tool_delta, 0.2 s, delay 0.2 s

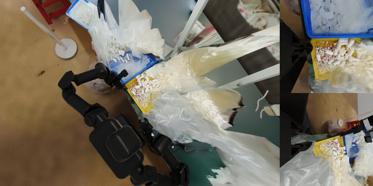R 25 1360 -20, -24 76 60, 92 -2 38, 26. L -121 1419 252, 44 87 -21, 48 -42 -77, 0. Camera 1458, 0 99 15, 100 0 0

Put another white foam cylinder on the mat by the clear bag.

R603530587474499521501 L500500500500500500500
